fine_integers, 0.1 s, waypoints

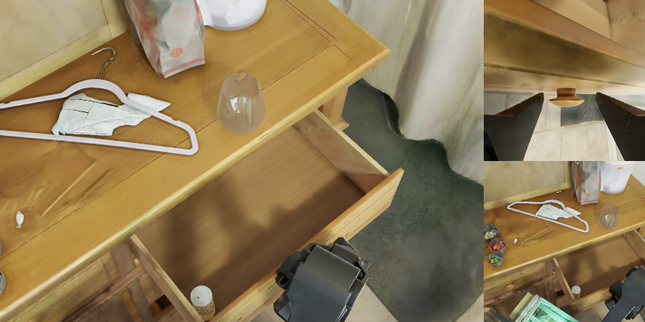R 341 -29 -172, 63 22 -74, 73 -49 47, 67. Camera -116 -21 950, 50 15 -85, 29 -96 0
34115,-2933,-17174,23622,14898,10414,6669

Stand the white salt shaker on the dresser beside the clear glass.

32981,-3490,-16076,23622,14898,10414,6665
